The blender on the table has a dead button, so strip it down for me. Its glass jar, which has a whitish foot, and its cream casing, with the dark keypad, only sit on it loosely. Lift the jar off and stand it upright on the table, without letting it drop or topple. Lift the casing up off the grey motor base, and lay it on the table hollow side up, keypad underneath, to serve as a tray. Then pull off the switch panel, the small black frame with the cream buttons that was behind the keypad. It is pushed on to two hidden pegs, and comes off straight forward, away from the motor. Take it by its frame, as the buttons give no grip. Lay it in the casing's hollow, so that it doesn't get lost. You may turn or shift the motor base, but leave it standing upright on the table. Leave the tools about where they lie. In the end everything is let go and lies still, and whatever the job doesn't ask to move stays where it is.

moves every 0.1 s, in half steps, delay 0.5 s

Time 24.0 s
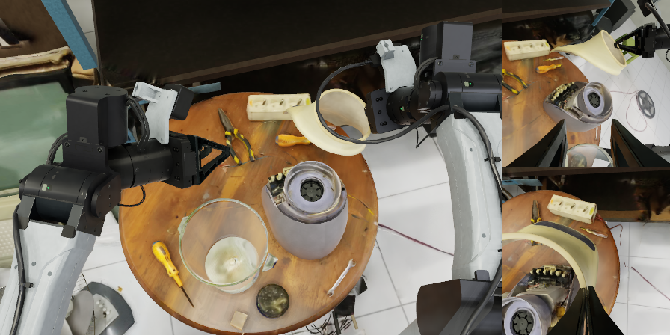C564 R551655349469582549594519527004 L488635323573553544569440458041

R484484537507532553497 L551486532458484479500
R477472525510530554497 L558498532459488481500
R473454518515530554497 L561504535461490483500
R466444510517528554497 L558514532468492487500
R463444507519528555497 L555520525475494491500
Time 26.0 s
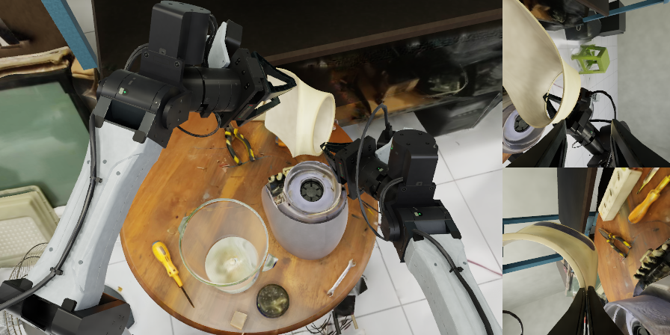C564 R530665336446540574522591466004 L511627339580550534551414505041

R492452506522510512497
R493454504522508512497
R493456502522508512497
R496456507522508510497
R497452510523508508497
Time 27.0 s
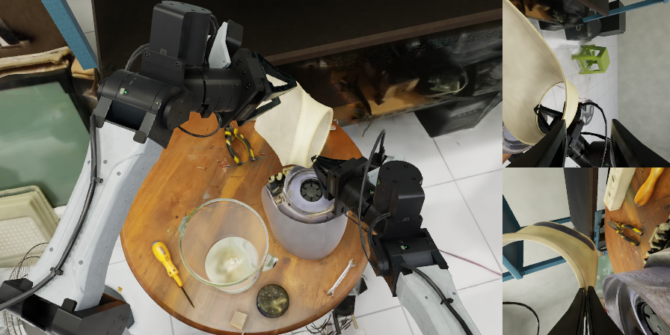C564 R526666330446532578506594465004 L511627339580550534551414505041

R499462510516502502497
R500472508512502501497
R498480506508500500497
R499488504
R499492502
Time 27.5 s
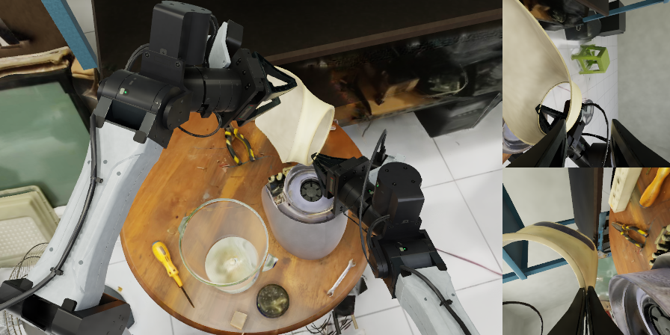C564 R526664331447528580504595469004 L511627339580550534551414505041

R499496502
R500496500
hold
hold
hold
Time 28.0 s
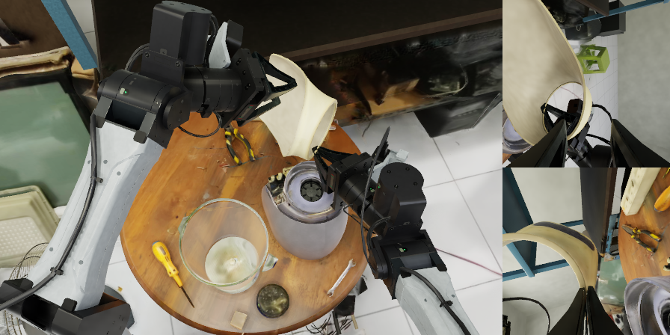C564 R526661332448524582504597474004 L511628339580550534551414505041

hold
hold
hold
L514510504503504497500
L527520507506508491500
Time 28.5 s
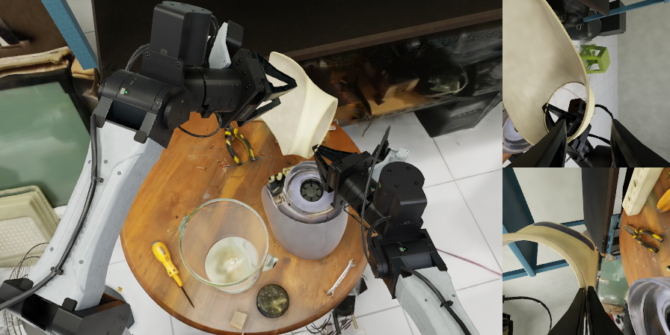C564 R526660332448523582504597475004 L511628339580550534551414506041

L539522510507508489500
L541504511509506488500
L531478508514504487500
L527478509511502490500
L522488510506502493500
L522492510503502495500
L518496511
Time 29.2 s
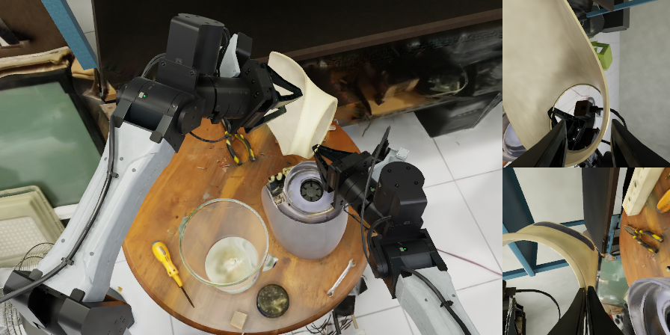C564 R526660332448524582504597475004 L516635340581550531551414506041

L514492510
L514486510505498495500
L514486508507498496500
L516490510505498497500
L510492509
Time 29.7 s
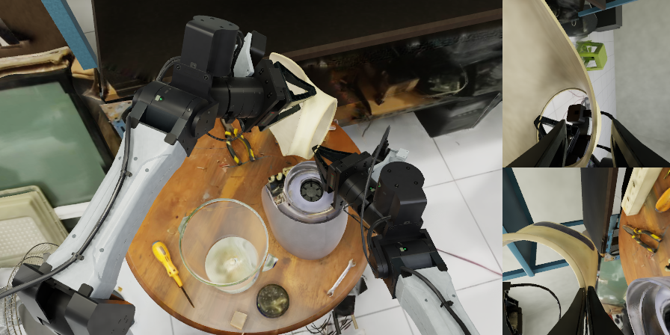C564 R526660332448524582504597474004 L520636342583547531549413503041

L506494510
L502488507
L501482504505498497500
L501480504505498497500
L501480504505500497500
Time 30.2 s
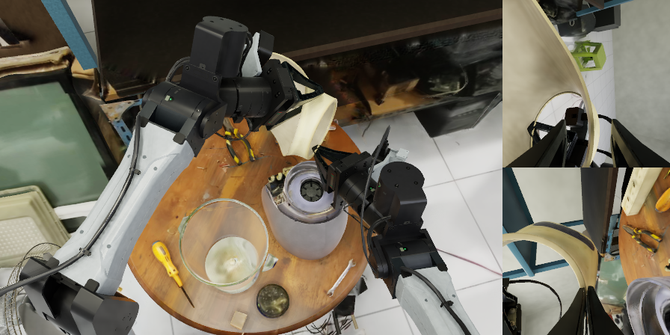C564 R526660332448524582504597474004 L523636342583546531548412502041

L499480502505500497500
L499484502
L499490502
L500494500
L500494500
hold
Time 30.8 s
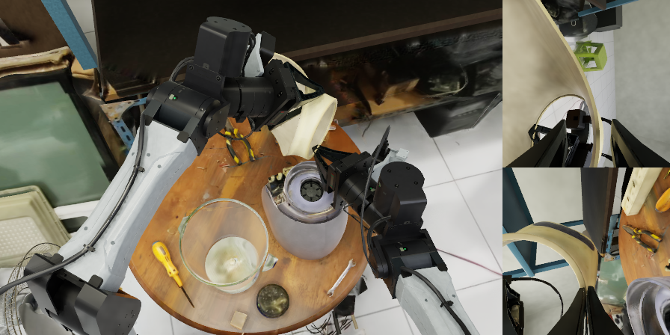C564 R526660332448524582504597474004 L523636343583546532548412502041

hold
hold
L500500500500500500460
L500500500500500500460
L500502500500500500481
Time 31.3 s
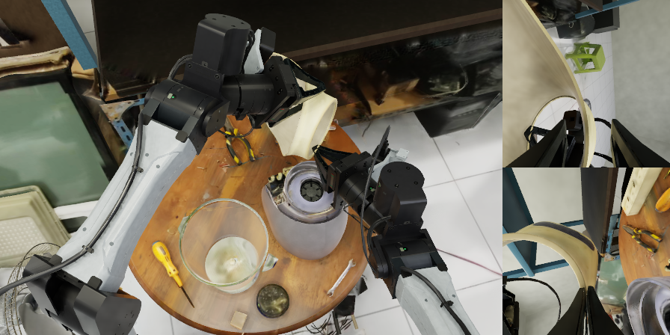C564 R526660332448524582504597474004 L523635343583545532548412501041

L501500498499500498495
R500504500 L501500498499500498495
L501500498499500498495
R500504500498500499533
R500504500498500499533
R500504500498500499522
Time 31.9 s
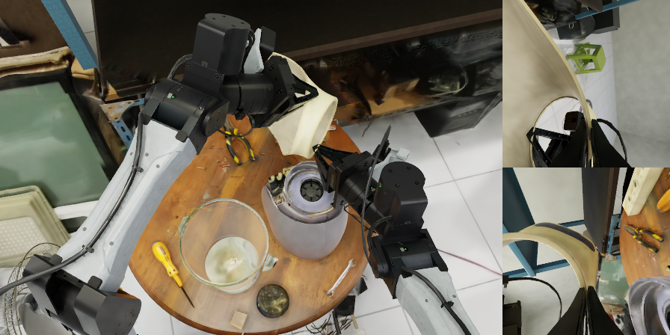C564 R526660332448523582504597475004 L523635344583545533548412500006

R500506500
R500508500 L501494498
R500508500 L498492499
R511500482 L501482498509502498495
R522492464 L501470498513502497495
R527484445498498493500 L484478504514502504495
R529490435498494485500 L468488510511502511495
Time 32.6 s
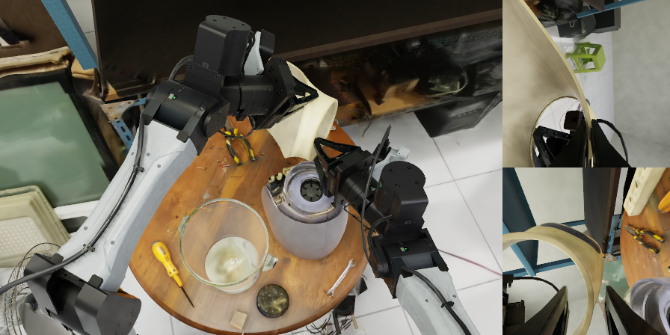C564 R526659332448523582504597475034 L524636344583546532547412503006

R516506440493488471500 L444500516511502521495
R505514450494484461500 L425510526510500532495
R496514460495482457500 L413532531506502539495
R497516464495482457500 L410556528500504546495
R496520470493484463500 L418566520497504545495
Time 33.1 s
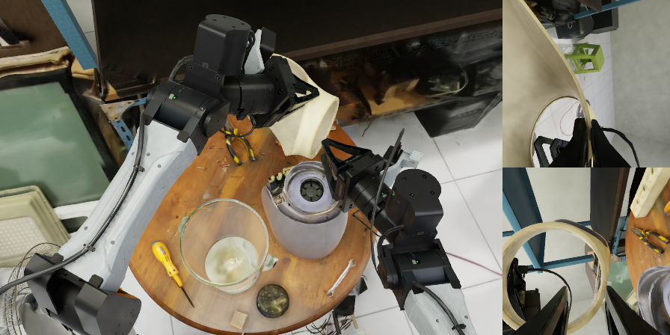C564 R530652326449519584506598481034 L523635344583545532548412499006

R495518472495482464500 L418570512494506546495
R495518472495482464500 L416570507492508545495
R495514474497482464500 L418562505493510544495
R494510476495482464500 L416572498488510544495
R495512478494482461500 L416580490484512545495
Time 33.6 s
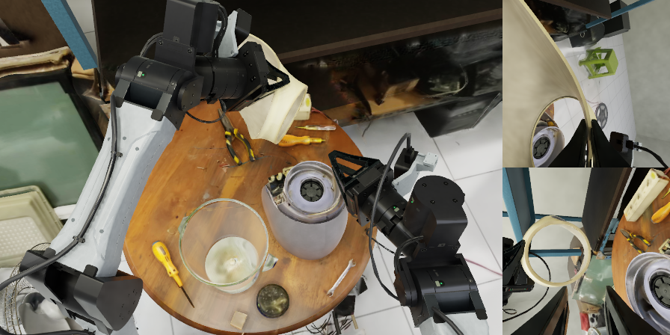C564 R531649319448528581529595486034 L509635350575556536562422492005

R495516480493484465500 L424580484482514543495
R496520484489484462500 L427586479481514542495
R498524485487484462500 L429592471477516541495
R499520489487484463500 L434588466477514539495
R501520490487486462500 L438598461473514538495
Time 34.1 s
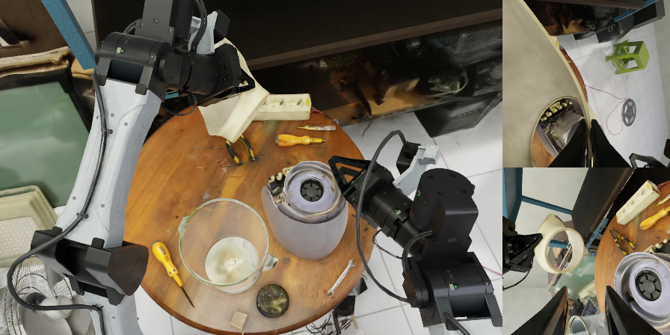C564 R531645316448536577550586493034 L495644354563571532577437490005

R500522492485486461500 L441606458469514539495
R500522492485486463500 L444598454471514538495
R503520495483486462500 L445590450472516536495
R505522495480486459500 L446592446470518536495
R505522497479486461500 L448580447473516532495
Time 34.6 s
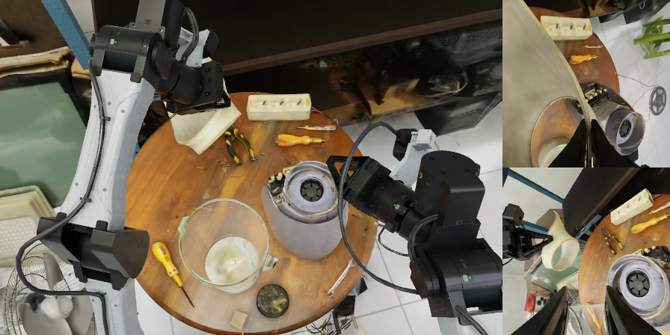C564 R530642315449546573567574500034 L485656351549584522587453487005

R507528496480486459500 L452576440473516532495
R508534494478486459500 L456576432470518534495
R508536492479486463500 L462558438476516529495
R510542494479486461500 L467550436478516527495
R512550495478484457500 L476552427478518527495
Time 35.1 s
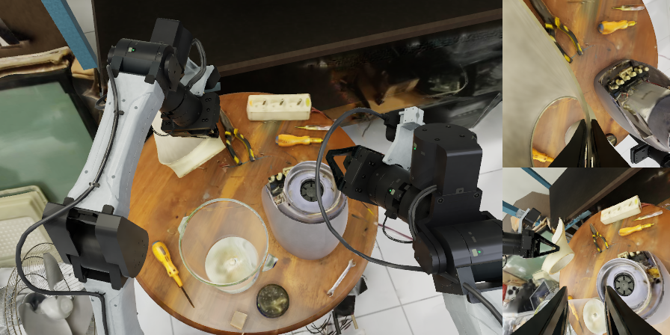C564 R530639317455558567582558505034 L479674345535594505593466484005

R510548494480486466500 L482536435481516524495
R514560495481486464500 L481532437481516524495
R518570494480486459500 L478532441484514523495
R519590499480484458500 L476540442484512523495
R518602501482486460500 L478538449485510519495
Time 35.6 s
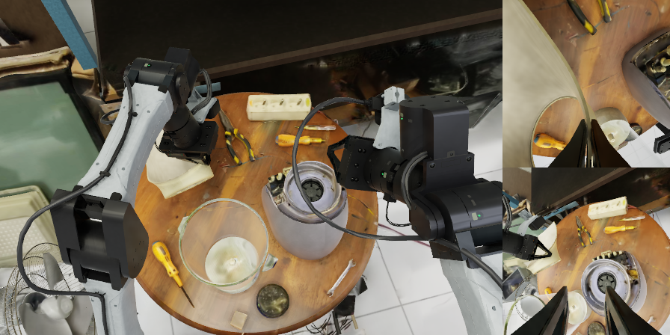C564 R531640318464571561592539510034 L474690337522597490595477480005

R518594496483490469500 L483520464490508514495
R515584500486490474500 L482512473493506513495
R512570503490492477500 L482508475491504512495
R509568504491492479500 L482508473491504512495
R506564502490494483500 L483508471489502510495
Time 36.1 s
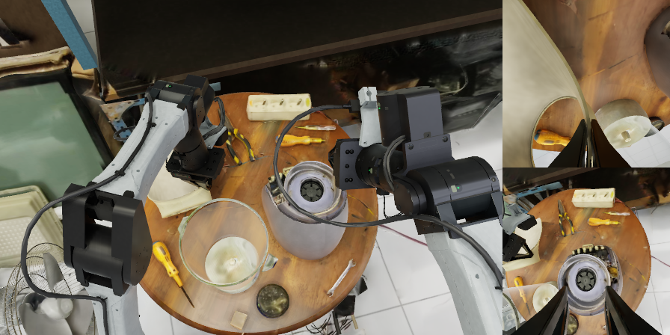C564 R534649319475581554597519517034 L474700329513597481595482474005

R504558499489496487500 L483508471489502510495
R502552499490498489500 L483508471489502511495
R501552496490498491500 L482508473489502511495
R501552496489498493500 L482508473487502511495
R502550494489498493500 L482508473487502511495
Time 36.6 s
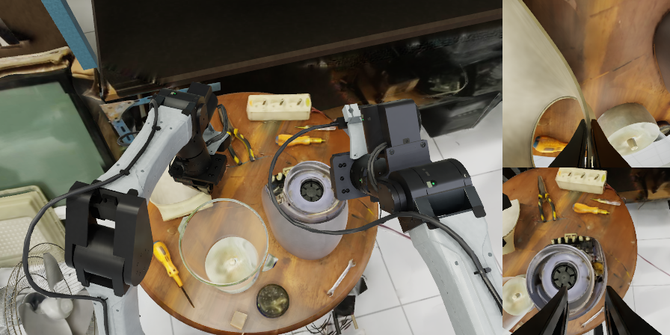C564 R536659320483585550597507522034 L474702329512598482595483472005

R502548494489498493500 L482508473487502511495
R502544492489500495500 L482508473487502511495
R500538492489500495500 L482506473487502511495
R500534492489500495500 L484506473487502509495
R501532490489500495500 L487504478490500506495
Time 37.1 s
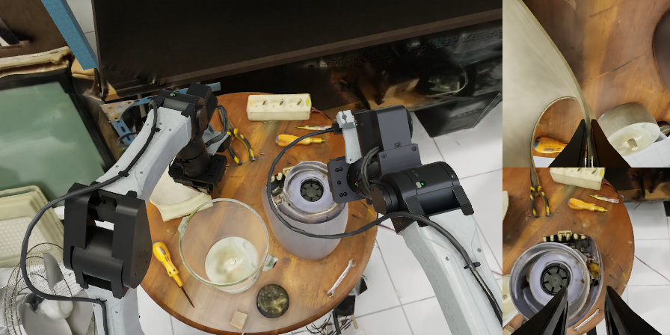C564 R536663321485585550597503523034 L474702329512598483595483472005

R499534489488500497500 L493502486491500502495
R499534489488502497500 L496502491494500500495
R499530489490502497500 L498500491
R500520492492502498500
R502508494
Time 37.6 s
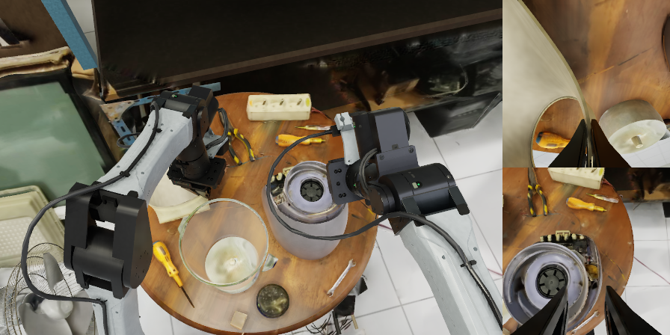C564 R537665321486585550597502524034 L472703327508598480595487472005

R503502497
L503500503
L503498505
L503500505
L501500504
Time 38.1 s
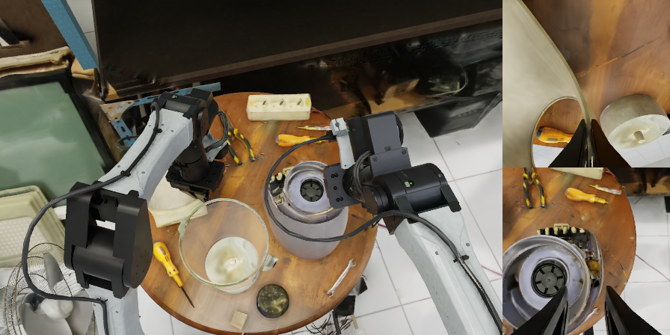C564 R536669320487587547597501524034 L471703325507597477595487472005

L503500505
L503500505
L503498505
L501500504
L501500504
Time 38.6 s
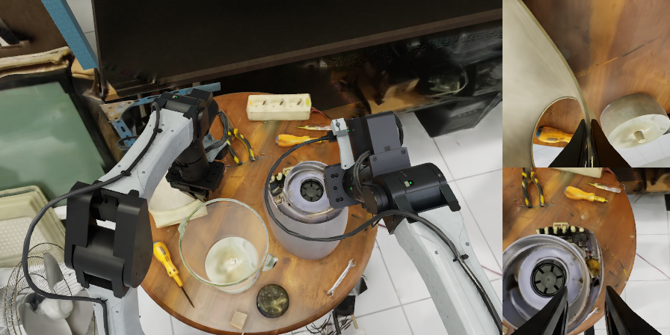C564 R537669320487588546597502523034 L471703325507597477595487472005

L501498504
L503498503
L503500503
L501500502
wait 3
R498508506502494501500 L501500502502500501540
R497520512502490501500 L501500502502500501540
R497528512502488501500 L501498502502500501531
R497538510500490500500 L498498499500498500506
R497538505499492502500
R495534505501494502500
R497522505501494502465
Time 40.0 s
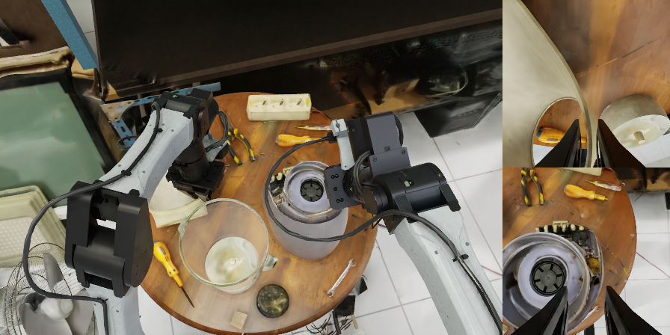C564 R537669320487588546597501524034 L472703326507597478595487471043

R497514505503496503465
R497506505503496503486
R501508502502496499495
R501506502502496499495
R501508502502496499495
